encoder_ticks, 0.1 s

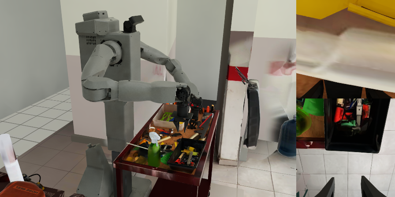R joints -56 -70 62 96 9 -22 86, 560 -426 270, 0 2 -100, 100 1 0, 31. L joints 55 42 -89 -86 -33 -32 66, 519 162 13, -12 -2 -99, -16 99 -1, 49. Torso joints -135. Base. Head 0 58. Camera 811 -1667 903, -31 89 -34, 94 33 0
1411,1251,2750,3136,2153,1796,3028,31,2678,2527,1036,1073,1676,1682,2798,49,-135,0,0,2048,2048,2706

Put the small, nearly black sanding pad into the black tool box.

1411,1251,2750,3136,2153,1796,3028,32,2677,2528,1036,1073,1674,1686,2796,40,-135,0,0,2048,2048,2706
